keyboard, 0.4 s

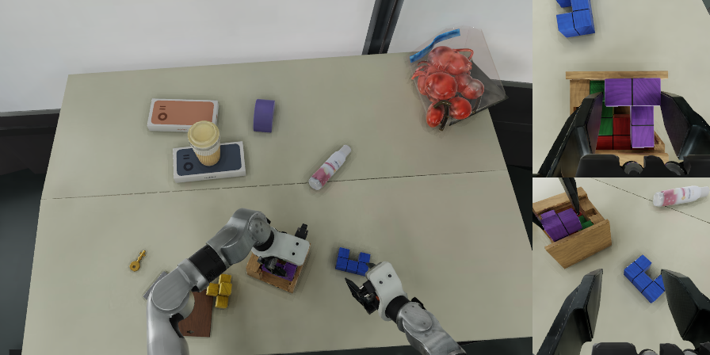R 173 937 225, -50 52 69, 82 0 58, 49. L 33 965 256, 47 86 -20, -39 1 -92, 47. Camera 1058, -2 90 43, 100 2 0

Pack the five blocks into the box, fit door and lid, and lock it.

L> a2 f7 x13
